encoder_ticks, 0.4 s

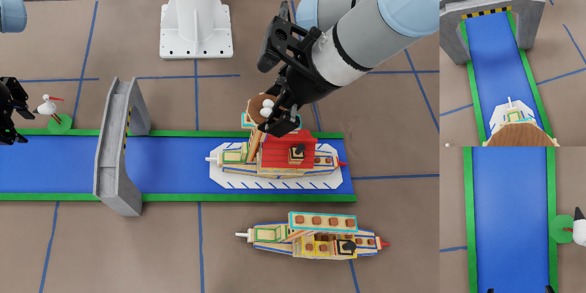R joints 60 -71 114 -106 127 134, 510 -395 216, -1 1 -100, -100 7 1, 57. L joints -59 -137 -95 -84 -148 54, 560 125 325, -13 -33 -93, -95 32 1, 77. Camera 845 -9 791, -42 7 -91, 8 100 5
2732,1237,3341,844,3498,3570,57,1376,489,967,1090,365,2660,77

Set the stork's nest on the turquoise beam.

2732,1237,3341,844,3498,3570,57,1400,505,958,1065,378,2646,38
